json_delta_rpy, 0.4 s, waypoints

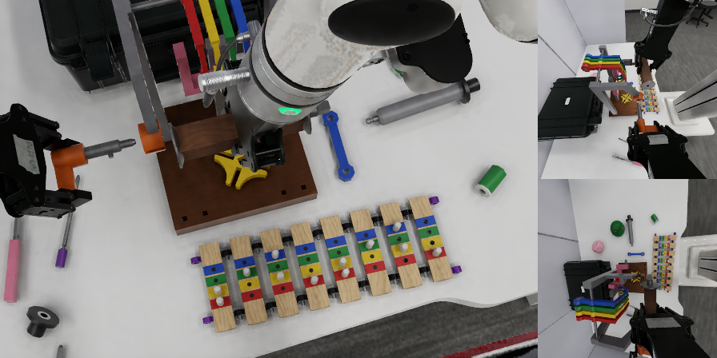R 353 26 262, 22 18 -96, -97 0 -23, 27. L 366 178 236, 0 -49 -87, -100 0 -1, 43. Camera 110 69 822, 32 -9 -94, -27 -96 0

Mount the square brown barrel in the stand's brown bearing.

{"right": {"position": {"x": 8.5, "y": 7.5, "z": 1.4}, "rotation": {"roll": 0.1, "pitch": 0.1, "yaw": 0.4}, "grip": 0.21}, "left": {"position": {"x": 0.0, "y": 0.2, "z": 0.1}, "grip": 0.46}}
